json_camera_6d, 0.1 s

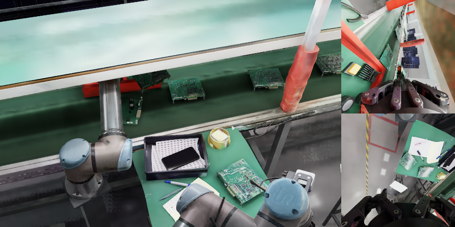R 332 274 936, 39 38 84, -56 -63 54, 88. L -114 -265 1775, 76 63 -16, 21 -47 -86, 4. Camera 1292, 0 -68 -74
{"right": {"position": [0.332, 0.274, 0.936], "rotation": [-0.732, 0.681, 0.031, -0.560, -0.627, 0.542], "gripper": 0.088}, "left": {"position": [-0.114, -0.265, 1.775], "rotation": [0.614, -0.618, 0.491, 0.208, -0.474, -0.856], "gripper": 0.004}}

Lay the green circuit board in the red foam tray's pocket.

{"right": {"position": [0.332, 0.274, 0.936], "rotation": [-0.732, 0.681, 0.031, -0.560, -0.627, 0.542], "gripper": 0.088}, "left": {"position": [-0.227, -0.305, 1.810], "rotation": [0.347, -0.734, 0.584, 0.261, -0.522, -0.812], "gripper": 0.000}}
